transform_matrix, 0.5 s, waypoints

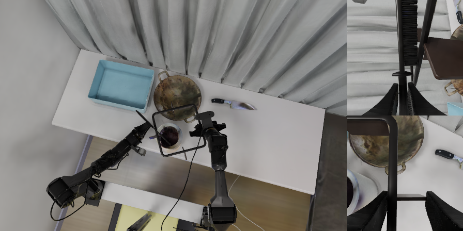R 398 -158 254, 47 25 -85, 47 -88 0, 46. L 330 87 279, 85 -53 0, 1 1 -100, 11. Camera 77 -96 1484, 26 7 -96, 24 -97 0
right matrix: 0.749 0.471 0.467 0.398 0.396 -0.882 0.253 -0.158 0.531 -0.004 -0.847 0.254; gripper: 0.046
left matrix: -0.532 0.013 0.847 0.330 -0.847 0.014 -0.532 0.087 -0.019 -1.000 0.003 0.279; gripper: 0.011

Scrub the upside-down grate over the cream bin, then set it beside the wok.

right matrix: 0.747 0.469 0.472 0.398 0.393 -0.883 0.255 -0.160 0.537 -0.005 -0.844 0.256; gripper: 0.000
left matrix: -0.532 0.002 0.847 0.328 -0.847 0.025 -0.532 0.092 -0.022 -1.000 -0.011 0.299; gripper: 0.000
